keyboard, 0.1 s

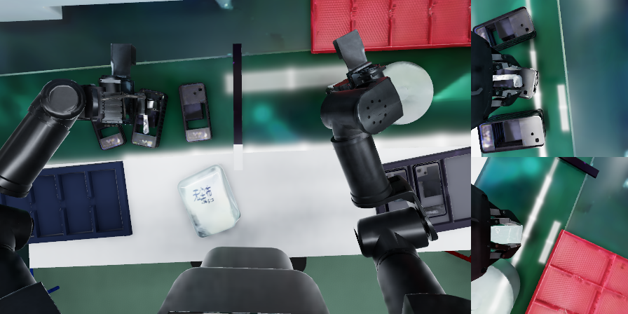R 238 815 111, -8 98 16, 90 1 43, 41. L -285 812 69, 1 100 4, 100 0 -4, 46. Camera 861, -5 99 -9, 100 5 0

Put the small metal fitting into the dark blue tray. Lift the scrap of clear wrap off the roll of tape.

R> x11 L> f1
